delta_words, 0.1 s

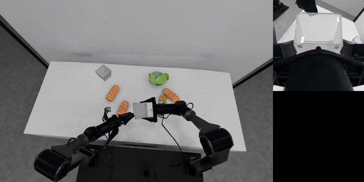R 49 811 219, -92 39 6, -9 -34 94, 86. L -24 761 179, 87 10 48, -27 92 30, 45. Camera 1047, 1 92 39, 100 -1 0

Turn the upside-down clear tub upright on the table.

R left 2 up 5 near 2 tipleft 1 close 11 L right 0 tipaway 0 close 1
